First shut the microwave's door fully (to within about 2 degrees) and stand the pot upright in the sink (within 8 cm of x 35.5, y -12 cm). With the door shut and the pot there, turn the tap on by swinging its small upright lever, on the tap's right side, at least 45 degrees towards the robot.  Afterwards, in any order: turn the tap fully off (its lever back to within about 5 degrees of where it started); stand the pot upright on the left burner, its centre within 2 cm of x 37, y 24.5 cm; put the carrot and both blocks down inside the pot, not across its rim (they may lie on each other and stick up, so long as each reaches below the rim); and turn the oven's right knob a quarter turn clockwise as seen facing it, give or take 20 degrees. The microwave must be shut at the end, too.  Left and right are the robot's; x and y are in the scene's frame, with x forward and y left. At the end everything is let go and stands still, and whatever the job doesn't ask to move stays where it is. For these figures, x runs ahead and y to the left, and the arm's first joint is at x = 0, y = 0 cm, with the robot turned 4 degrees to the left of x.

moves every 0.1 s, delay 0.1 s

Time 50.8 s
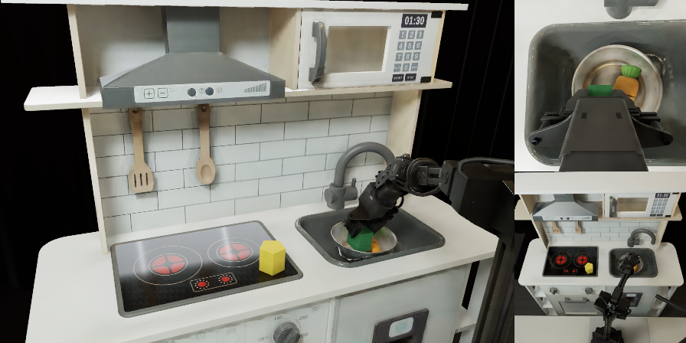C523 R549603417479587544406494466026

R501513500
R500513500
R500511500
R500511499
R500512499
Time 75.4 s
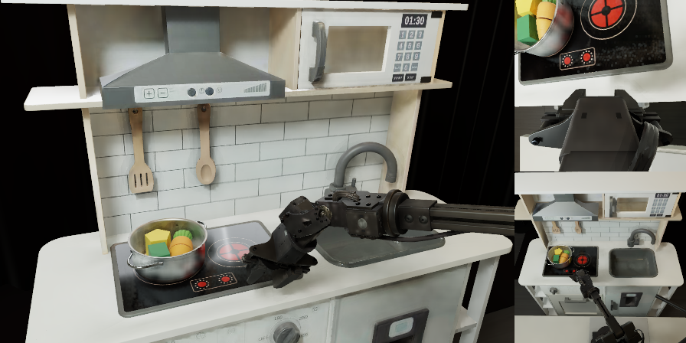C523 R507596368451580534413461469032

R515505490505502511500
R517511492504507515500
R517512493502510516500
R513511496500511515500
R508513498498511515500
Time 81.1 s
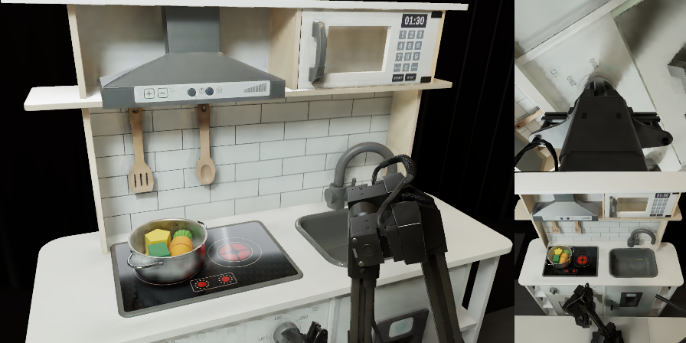C523 R514618372463519591554425537013

R500501500498502505500
hold
hold
R499500498
R498500496500499501500
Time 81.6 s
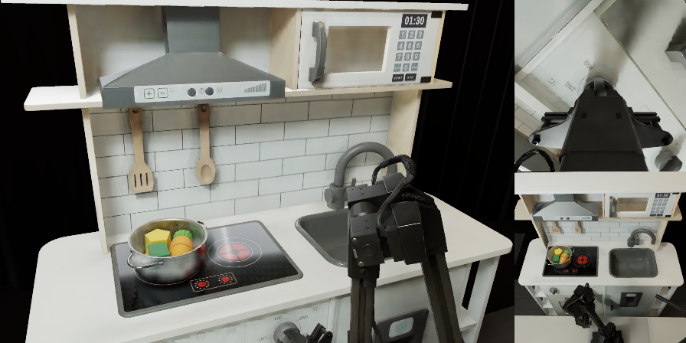C523 R514618372464519591558428538012

R501498495500499500520
R504496494500499500521
R505496492497499495514
R506498490494499490500
R505497492489500497518
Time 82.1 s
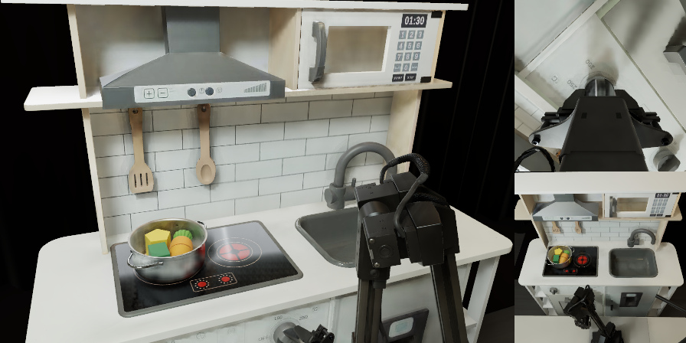C523 R516618370466524591554425540032

R505496495486501503518
R505493496484501505511
R504491496483499504500
R503487496488494501500
R503483496492489499500
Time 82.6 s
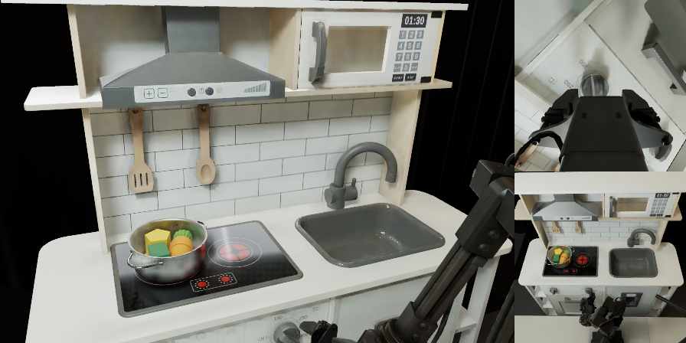C523 R516615367461546580550438560050

R503483496497487496500
R503482497502487497500
R502491498501493499500
R502497500
R502502499
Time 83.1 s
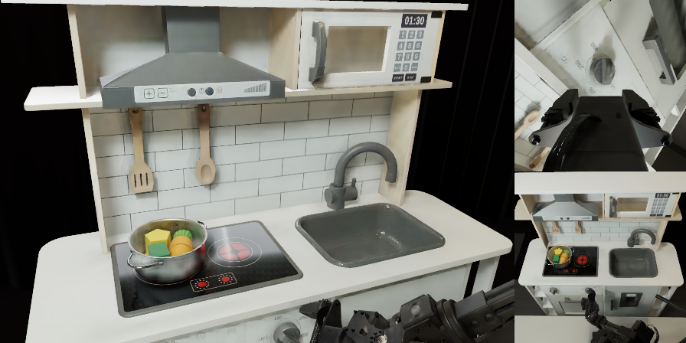C523 R516609366452549573537436568050

R501502498
R501502498
R501502498
R501502499
R501502499
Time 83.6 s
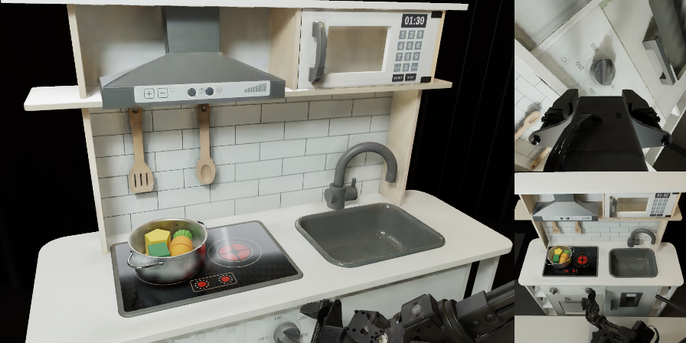C523 R517610365452550572536437568050

hold
hold
hold
hold
hold
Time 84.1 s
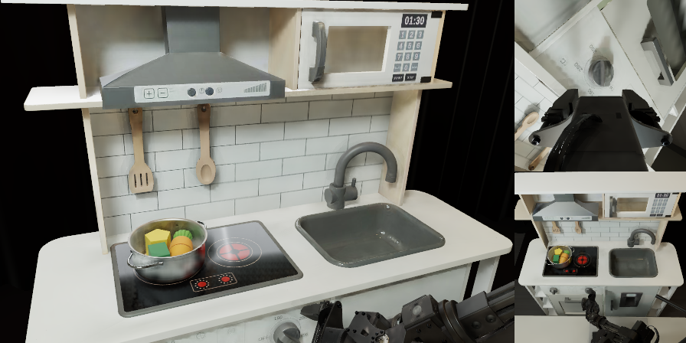C523 R517610365452550572536437568050

hold
hold
hold
hold
hold
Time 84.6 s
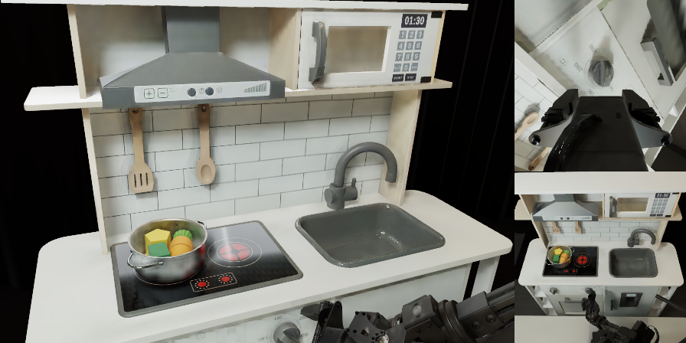C523 R517610365452550572536437568050

hold
hold
hold
hold
hold
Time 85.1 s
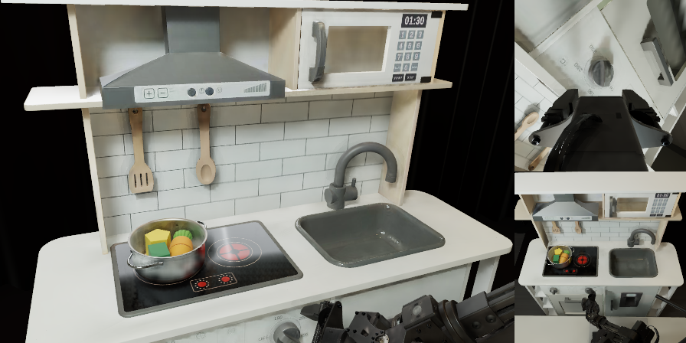C523 R517610365452550572536437568050

done
